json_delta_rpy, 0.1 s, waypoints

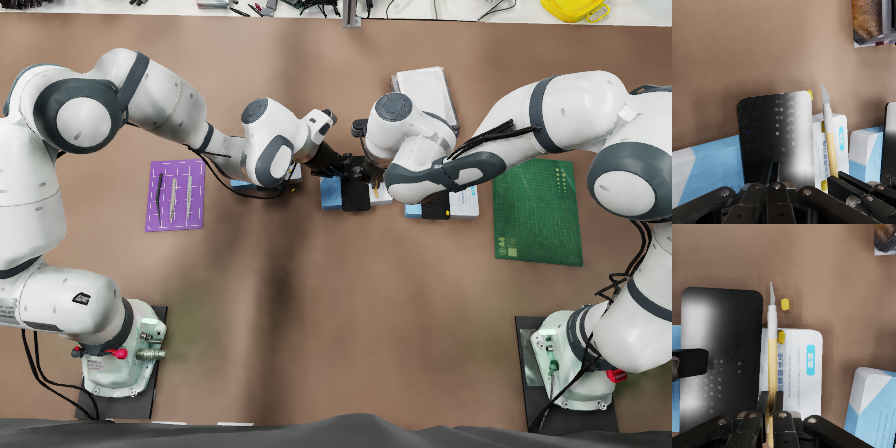R 383 -64 57, 4 1 -100, 14 -99 -1, 7. L 409 12 45, 1 -57 -82, 0 -82 57, 1. Camera -150 25 1118, 36 1 -93, 3 -100 0

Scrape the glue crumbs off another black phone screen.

{"right": {"position": {"x": -8.3, "y": -3.7, "z": 13.3}, "rotation": {"roll": -0.3, "pitch": 1.0, "yaw": -2.2}, "grip": 0.00}, "left": {"position": {"x": -1.2, "y": -1.1, "z": -5.6}, "rotation": {"roll": -0.2, "pitch": 0.7, "yaw": 0.1}, "grip": 0.00}}
